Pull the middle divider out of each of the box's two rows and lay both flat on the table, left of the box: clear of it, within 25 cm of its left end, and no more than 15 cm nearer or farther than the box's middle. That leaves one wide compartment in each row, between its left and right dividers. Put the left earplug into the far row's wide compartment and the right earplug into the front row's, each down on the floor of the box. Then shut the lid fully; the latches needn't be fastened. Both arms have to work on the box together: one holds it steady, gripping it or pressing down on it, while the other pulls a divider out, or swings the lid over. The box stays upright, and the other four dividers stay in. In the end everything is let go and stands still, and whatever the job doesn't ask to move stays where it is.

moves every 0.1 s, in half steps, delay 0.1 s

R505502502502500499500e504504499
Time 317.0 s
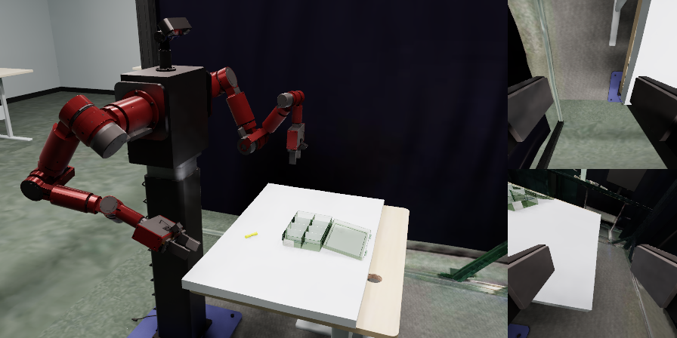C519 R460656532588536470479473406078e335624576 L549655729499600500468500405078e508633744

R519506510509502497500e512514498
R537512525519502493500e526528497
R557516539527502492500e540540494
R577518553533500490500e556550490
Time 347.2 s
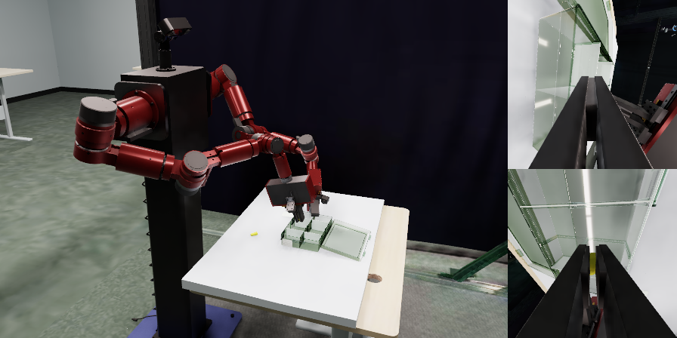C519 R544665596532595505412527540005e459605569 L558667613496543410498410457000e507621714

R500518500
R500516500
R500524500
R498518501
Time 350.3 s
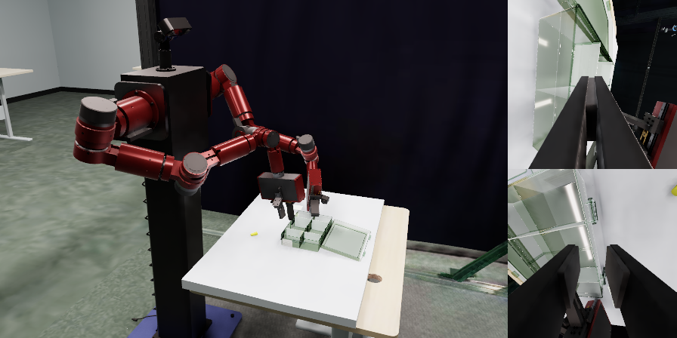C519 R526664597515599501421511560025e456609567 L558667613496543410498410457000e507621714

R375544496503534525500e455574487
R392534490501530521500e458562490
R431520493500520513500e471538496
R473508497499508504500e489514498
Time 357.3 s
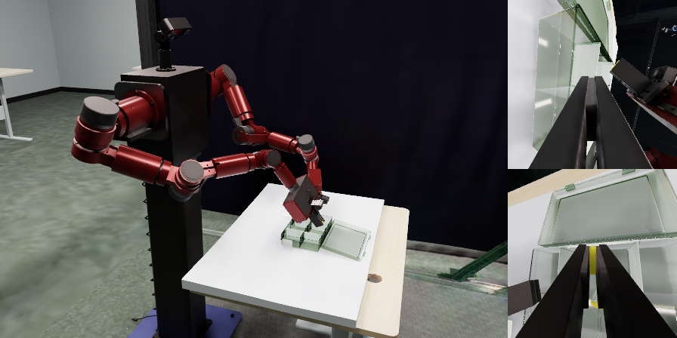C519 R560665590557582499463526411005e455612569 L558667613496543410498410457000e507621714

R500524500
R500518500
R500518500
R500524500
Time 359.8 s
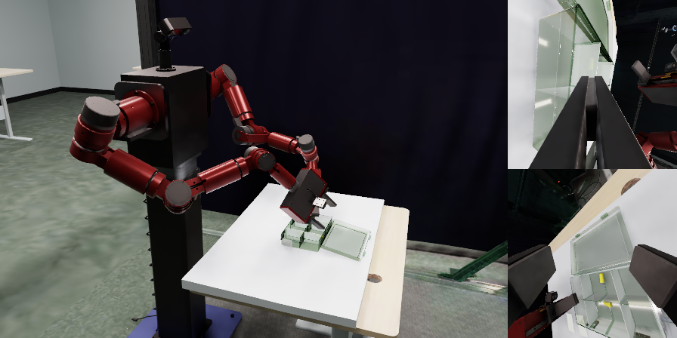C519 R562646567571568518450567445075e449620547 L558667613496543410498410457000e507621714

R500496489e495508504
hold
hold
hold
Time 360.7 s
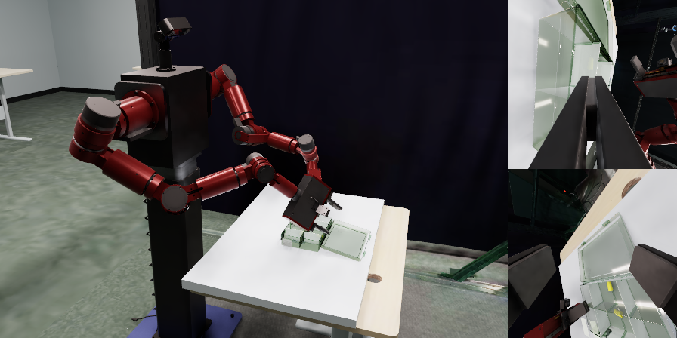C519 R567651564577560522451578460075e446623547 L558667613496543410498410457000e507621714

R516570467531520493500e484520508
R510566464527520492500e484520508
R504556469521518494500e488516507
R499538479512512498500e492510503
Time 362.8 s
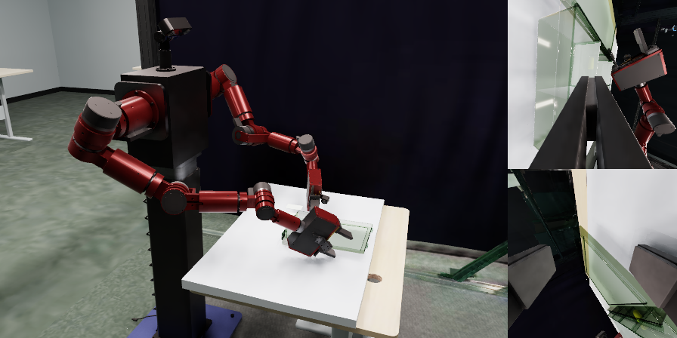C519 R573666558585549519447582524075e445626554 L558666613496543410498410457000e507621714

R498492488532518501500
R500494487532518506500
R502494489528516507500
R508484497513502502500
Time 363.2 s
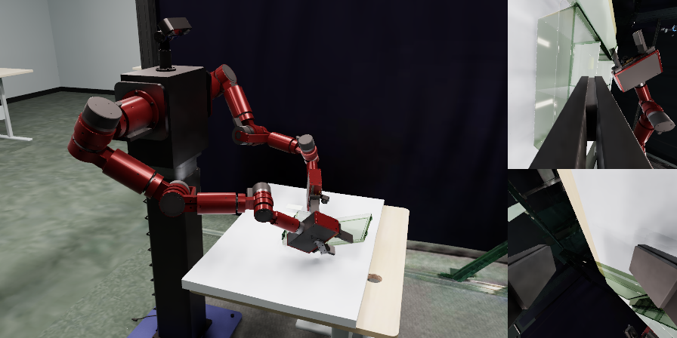C519 R572665555586548519450571549075e445627553 L558666613496543410498410457000e507621714

R511474502499490498500
R511474502496490499500
R508472504492488496500
R504472505490486495500
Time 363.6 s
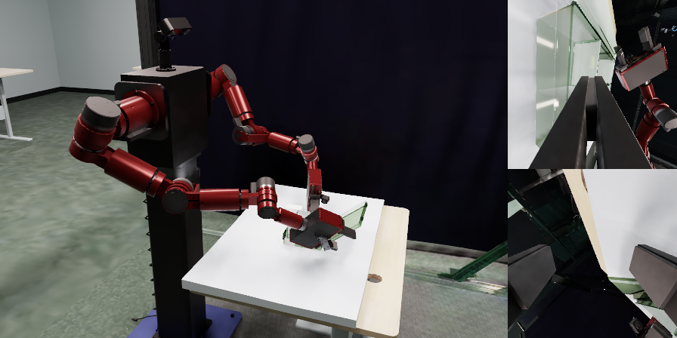C519 R574661556585547525447574542075e447624552 L558666613496543410498410457000e507621714

R502470506490488495500
R503470508488488496500
R497474510488486496500
R493474511488486496500
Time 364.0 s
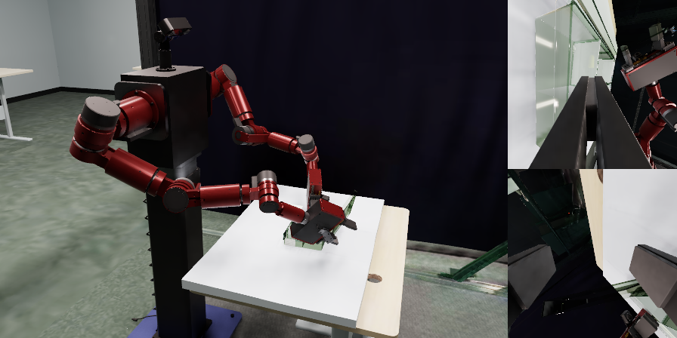C519 R574655558583547529445578530075e448623550 L558666613496543410498410457000e507621714

R491476512490488495500
R491478512490488495500
R488484513488486496500
R485484516486484497500
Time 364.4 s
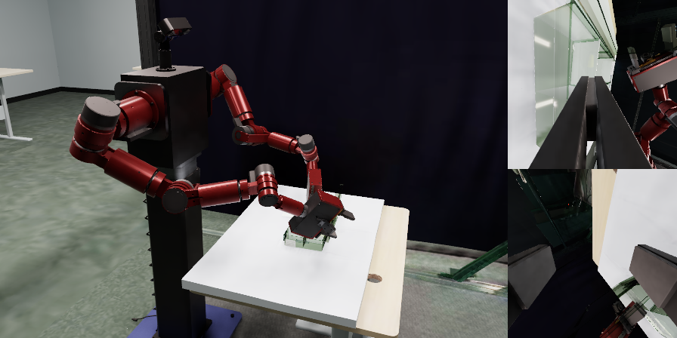C519 R572650561582547533446582517075e447623548 L558666613496543410498410457000e507621714

R483486517484482497500
R491490510491490499500
R489496510490490497500
R481498518485484495500
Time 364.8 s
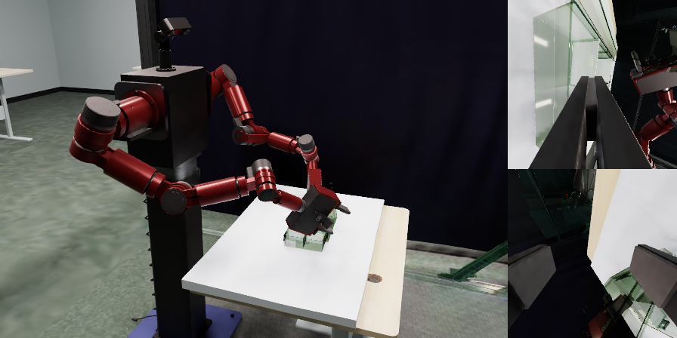C519 R569648564579549537446584504075e446623547 L558666613496543410498410457000e507621714

R480498516486486497500
R482500515486486497500
R480502516483484495500
R480504516483486495500
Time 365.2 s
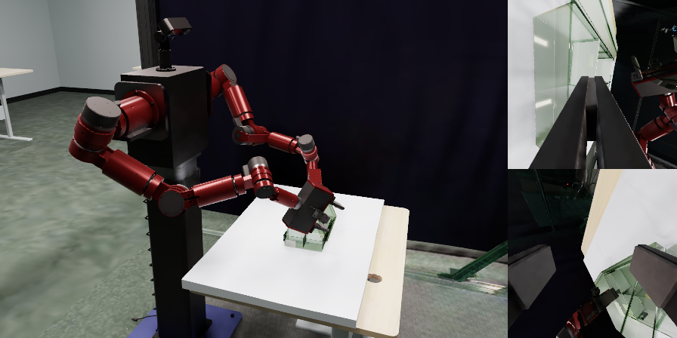C519 R565648568576551540450585488075e445625547 L558667613496543410498410457000e507622714

R481504513488488496500 L499492509
R483504512490490495500 L500484519
R486504509492492495500 L502484518e494520519
R490506508492492496500 L502484518e497518520
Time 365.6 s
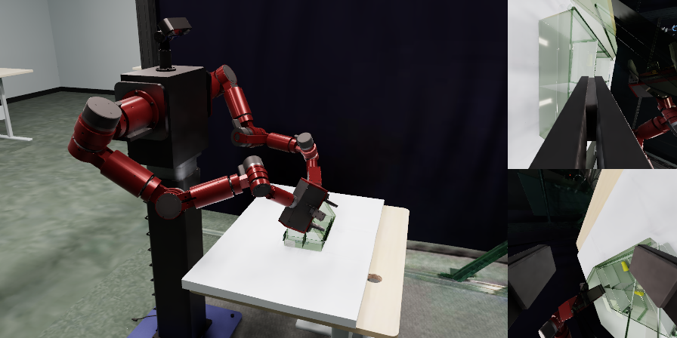C519 R562648571575551542454586477075e443627546 L558664615496543410498410457000e505624716

R493506505493494498500 L502484523
R493504505496494499500 L502484523
R494504506496494499500 L501482521
R493502505495496498500 L501482521
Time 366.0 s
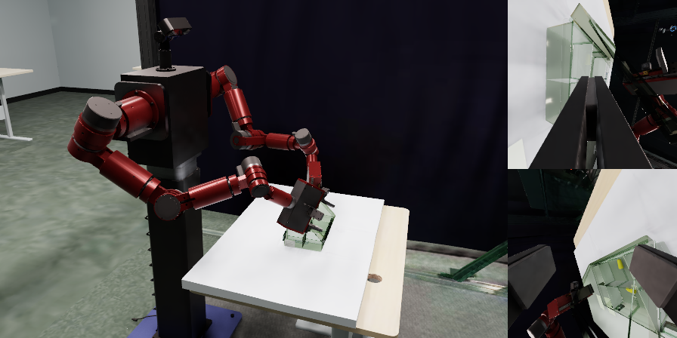C519 R560649572573552543456585471075e442627546 L558661620496544410498410456000e504628719

R495502504495496498500 L502486516
R490508508492494496500 L502486518
R483510512490490495500 L501484521
R483512511492490496500 L502486518
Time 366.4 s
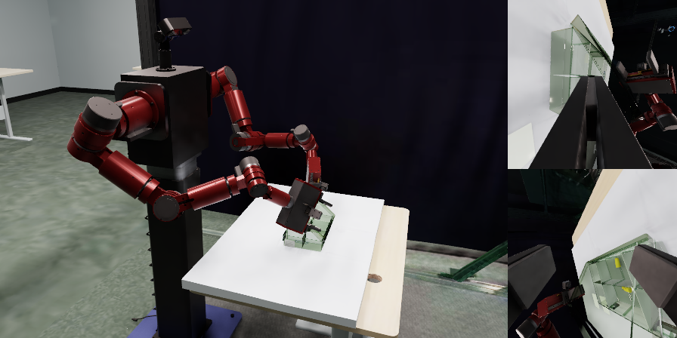C519 R558650574573553544460584464075e441629546 L558657624496544410498410456000e503630721

R484514508492492496500 L503486514
R483518511489490498500 L501486515
R488514509493492498500 L502490510
R491516505494496500500 L501492508
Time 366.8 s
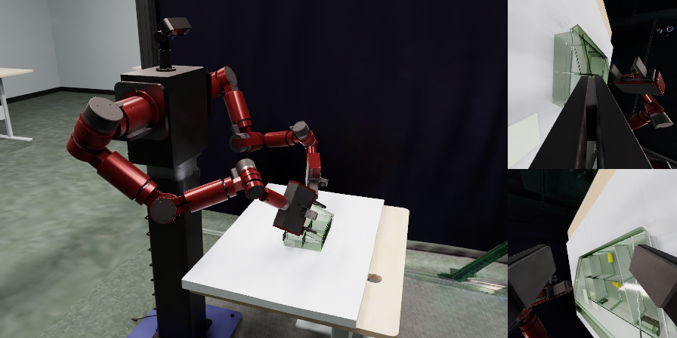C519 R555653576571554545465583457075e439630546 L559655627496544410498410456000e503631723

R489524506492496501500 L502488510
R491516505 L503492508
R496510501 L502492506
R500508500 L501490508
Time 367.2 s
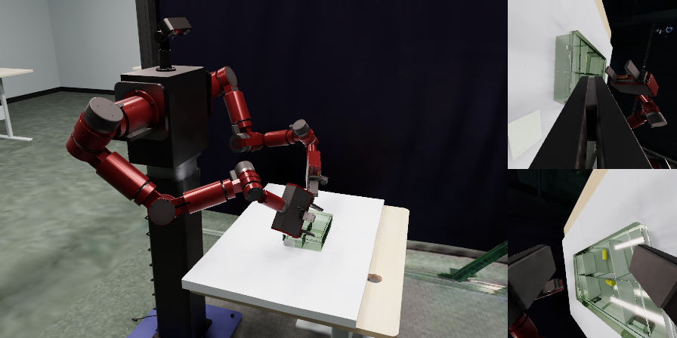C519 R554656577570556545465581453075e438631546 L559654628496544410498410456000e503631724

R500508500 L501490508
R500508500 L501490508
R499486498 L500476519
R498464494 L503462531
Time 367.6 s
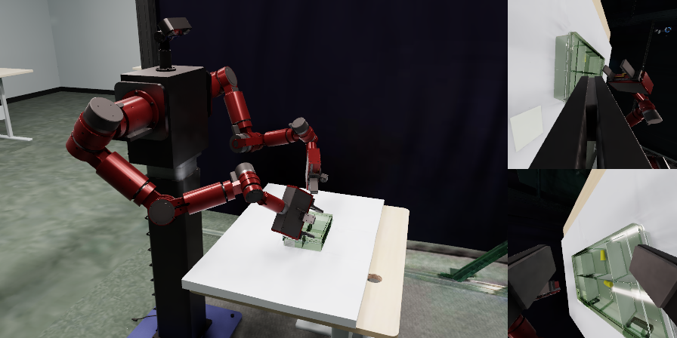C519 R553657577570556545465581453075e437631545 L559650631495544410498410456000e503632725

R480438475 L505448537
R462420459 L504440541
R476450470 L504464524
R496486489 L504488505
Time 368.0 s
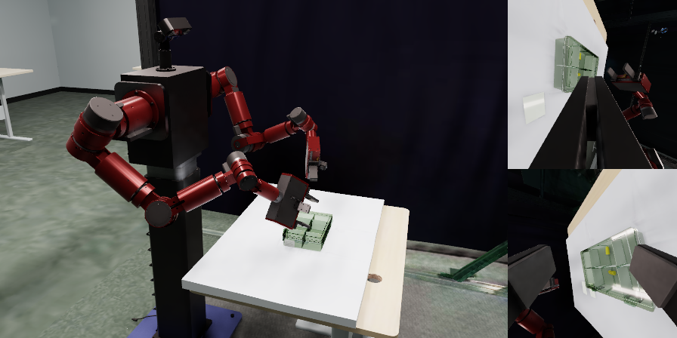C519 R548644571570556545465581453075e436631541 L559641638496544410498410456000e504632727

hold
hold
hold
hold
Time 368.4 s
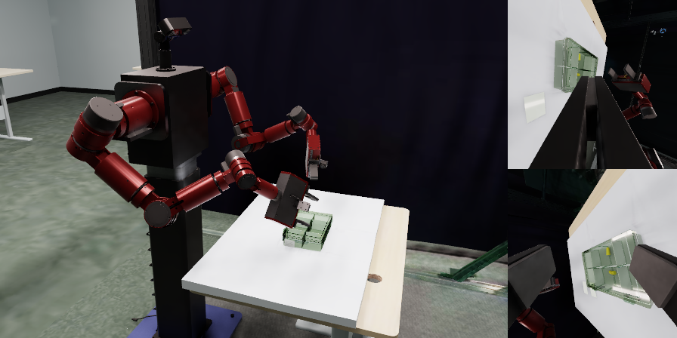C519 R548644571570556545465581453075e436630541 L559641638496544410498410456000e504632728

hold
hold
hold
hold
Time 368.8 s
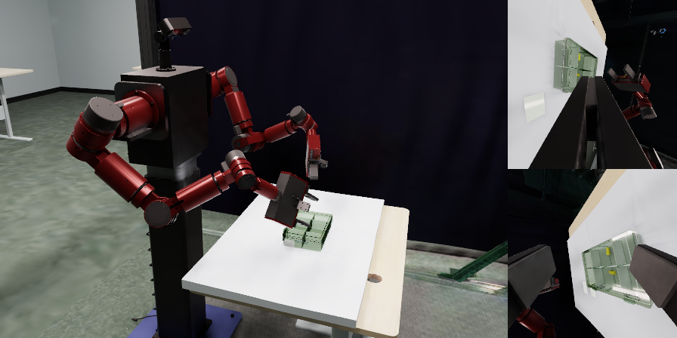C519 R548644571570556545465581453075e436630541 L559641638496544410498410456000e504632728

hold
hold
hold
hold
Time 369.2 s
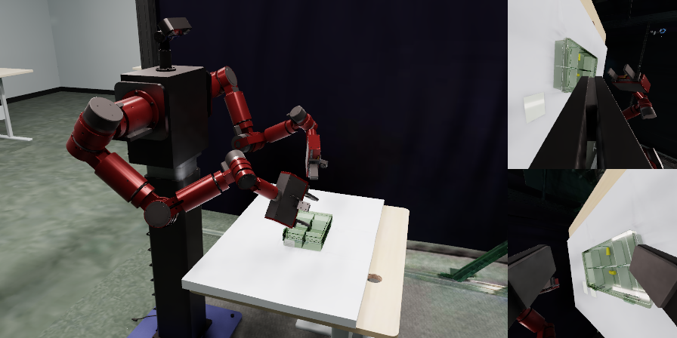C519 R548644571570556545465581453075e436630541 L559641638496544410498410456000e504632728

done
